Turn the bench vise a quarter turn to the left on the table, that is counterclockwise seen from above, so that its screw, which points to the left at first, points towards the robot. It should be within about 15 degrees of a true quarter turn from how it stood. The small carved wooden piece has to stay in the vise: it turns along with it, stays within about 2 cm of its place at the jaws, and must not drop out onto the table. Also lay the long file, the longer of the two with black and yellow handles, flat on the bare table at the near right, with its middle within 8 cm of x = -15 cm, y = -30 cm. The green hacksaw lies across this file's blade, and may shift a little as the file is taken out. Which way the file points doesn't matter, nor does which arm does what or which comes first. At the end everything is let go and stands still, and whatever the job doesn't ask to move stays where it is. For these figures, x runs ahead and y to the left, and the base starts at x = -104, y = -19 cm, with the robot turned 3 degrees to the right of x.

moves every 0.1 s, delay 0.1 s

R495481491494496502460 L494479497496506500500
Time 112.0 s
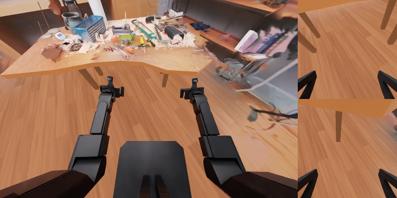C560 R574634347509556582599487498099e580608230 L440630350492551585599515501100e433608232

R491461482487492504460 L488458493492511500500
R492438483491490504461 L475434496496512503500
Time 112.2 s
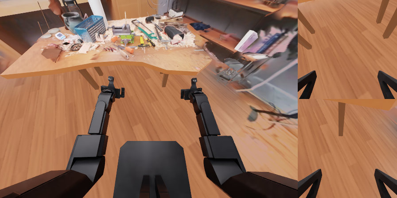C560 R569631342501568573600492505065e582608230 L440628347501561579599513489100e428606232

R497435484492491503481 L473429499497512503500
R493439485491491502500 L478431499497512502500
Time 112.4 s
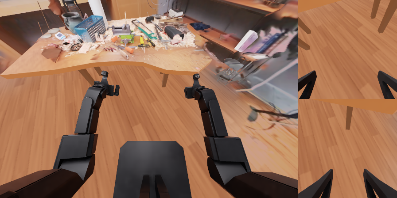C560 R568622336494576565599497513045e585607231 L436616346508566575597512479100e420603234

R488436489493491502500 L479434498496512502500
R484437490493490499500 L478436497495512503500
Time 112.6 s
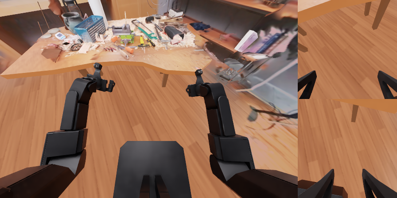C560 R565612332488582556598501519045e586605235 L433605344515570569595510469100e412598238

R481442488492489496500e587440554 L478436497495512502500
R477444489492488495500e629383581 L478437497495512502500
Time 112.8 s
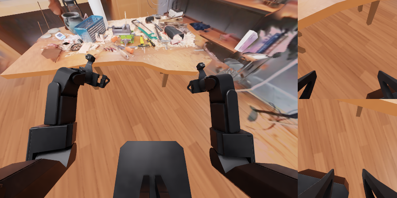C560 R558601330479584550597510523045e598597244 L430593343522575563591507459100e404592243

R489450479488485483500e616353591 L477439497495512503500e449446520
R482450476486485486500e563355588 L478441497494512503500e447438518
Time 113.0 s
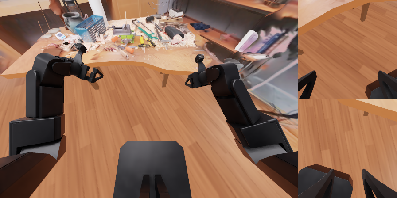C560 R557592329483589543595504530045e616577259 L427580342530576558586504450100e395582247

R471451473485484489500e523369578 L475448494491512506500
R487467483492490491500e508412545 L484462498494508502500
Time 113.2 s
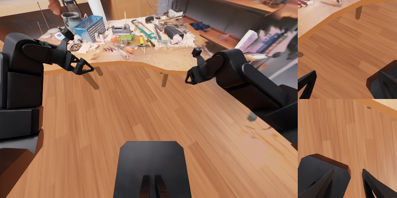C560 R549583322483595527592505540045e623553274 L424569340534580550581503441100e385570250

R502484497501496494500e505457514 L485478499496504503500e474454502
R505506494 L493488497496504501500e482466500
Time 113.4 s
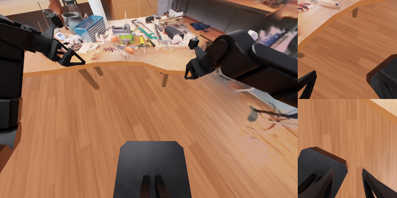C560 R549578323486595529590500543045e624542280 L421564339535582546578502438100e380560251

R503503496 L492490498496503502500
R503499499 L495487500498502500500
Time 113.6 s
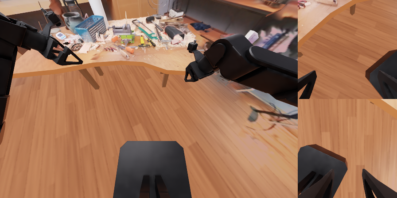C560 R549580322487595527590500543045e624541280 L420562339534583543577502436100e378556252

R503498499e504479502 L496490501499502500500e490475499
R502499499e504475503 L496492498e488471497
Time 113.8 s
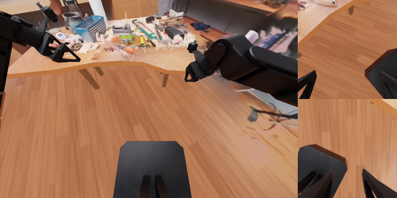C560 R548580321485595526590503543045e625539280 L421560339537583542575500434100e376552252

R505496502502500498500 L491492498498500503500
L497492499498502501500
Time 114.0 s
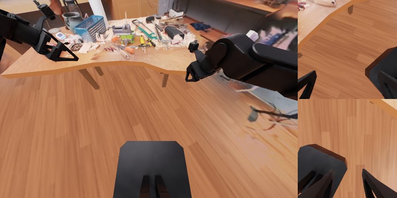C560 R550579322487595528590499543045e625536280 L418558338534584541575502434100e375548251

R499502499e500482504 L499492500498502500500e494479500
R499502498e500482504 L499495500e494481498
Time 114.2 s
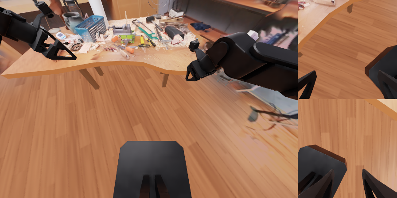C560 R549579322486595528590501543045e625535281 L419557338536584540574500433100e374546251

R504498500 L493498499
R501498502 L498499500
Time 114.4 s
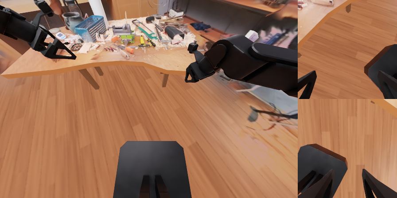C560 R549580321487595528590500543045e625533281 L418557338535585539574500433100e373543251

L499498501
L499498501
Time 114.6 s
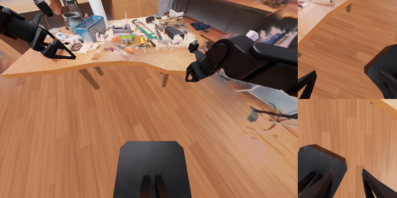C560 R549580322487595528590500543045e625533281 L418557338535585539574500433100e373543251

L499498501
hold
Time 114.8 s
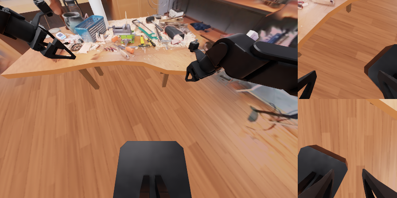C560 R549579322486595528590500543045e625532281 L418557338535585539574500433100e373543251

hold
hold
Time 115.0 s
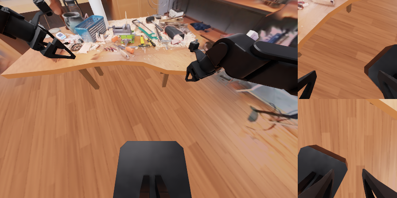C560 R549579322487595528590500543045e625532281 L418557338535585539574500433100e373542251

B505501499
B510502499
B514503498
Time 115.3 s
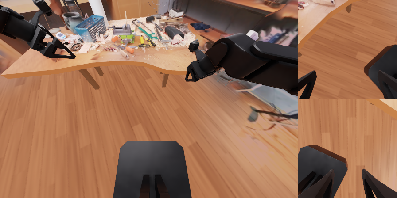C560 R549579322487595528590500543045e625532281 L418556338535585539574500433100e373542252

B518503498
B520504498
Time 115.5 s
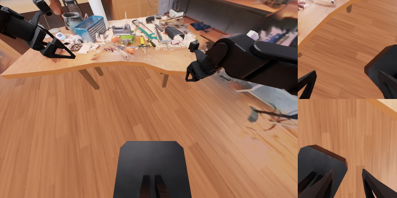C560 R549579322487595528590500543045e625532281 L418556339535585539574500433100e373542251

B520504498
B520504498
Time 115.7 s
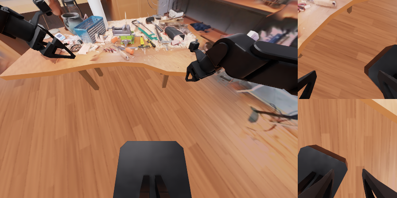C560 R549579322487595528590500543045e625532281 L418556339535585539574500433100e373542251

B520504498
B520505497
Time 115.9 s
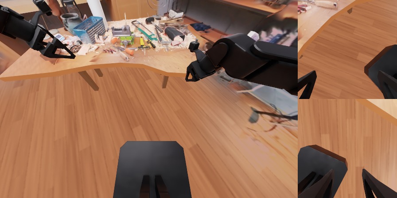C560 R549579322487595528590500543045e625532281 L418556339535585539574500433100e373542251

B520505497
B520505497
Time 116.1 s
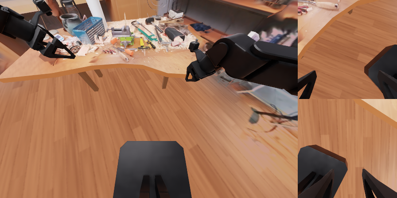C560 R549579322487595528590500543045e625532281 L418556339535585539574500433100e373542251

B520504497
B520504498
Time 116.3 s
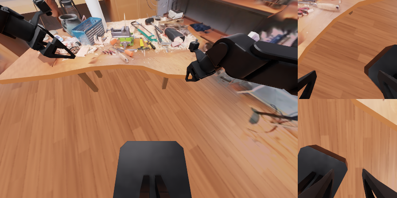C560 R549579322487595528590500543045e625532281 L418556339535585539574500433100e373542251

B520504498
B521504498
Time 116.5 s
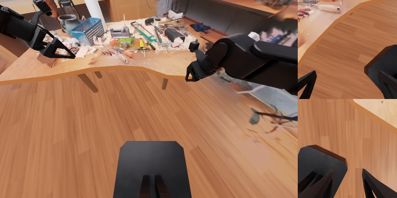C560 R549579322487595528590500543045e625532281 L418556339535585539574500433100e373542251

B521505498
B521505497
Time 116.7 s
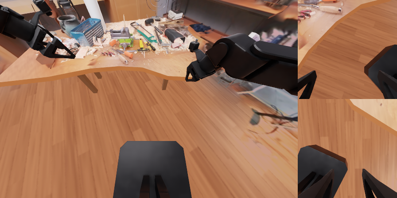C560 R549579322487595528590500543045e625532281 L418556339535585539574500433100e373542251

B520505497
B520505497
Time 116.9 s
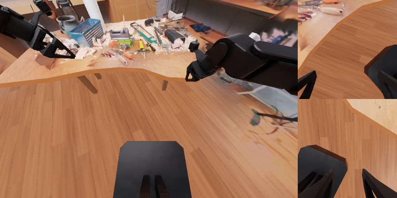C560 R549579322487595528590500543045e625532281 L418556339535585539574500433100e373542251

B520504497
B520504498
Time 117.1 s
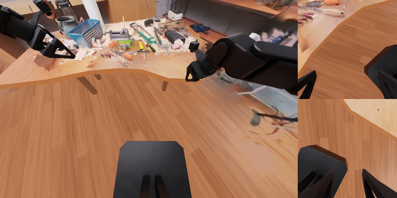C560 R549579322487595528590500543045e625532281 L418556339535585539574500433100e373542251

B520504498
B520504498
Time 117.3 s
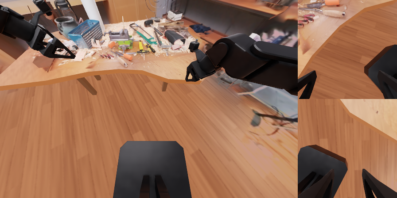C560 R549579322487595528590500543045e625532281 L418556339535585539574500433100e373542251

B520504497
B520505497
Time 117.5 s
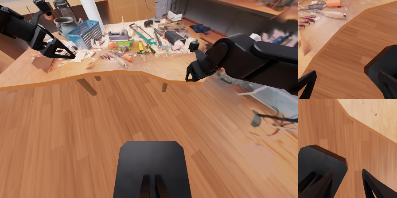C560 R549579322487595528590500543045e625532281 L418556339535585539574500433100e373542251

B520505497
B520505498
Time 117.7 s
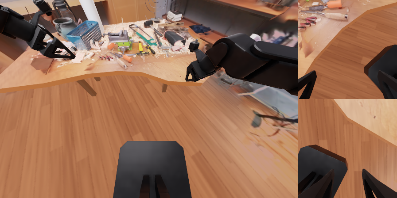C560 R549579322487595528590500543045e625532281 L418556339535585539574500433100e373542251

B520505498
B520504498
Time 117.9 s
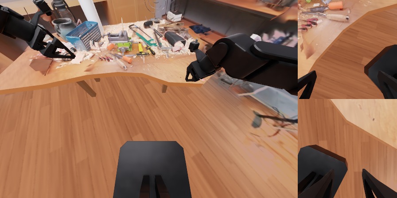C560 R549579322487595528590500543045e625532281 L418556339535585539574500433100e373542251

B520504497
B520504497
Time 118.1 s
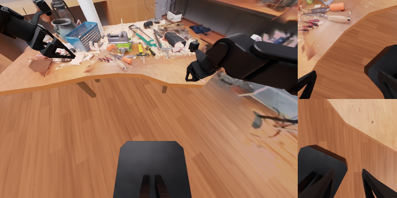C560 R549579322487595528590500543045e625532281 L418556339535585539574500433100e373542251

B520504497
B520505498
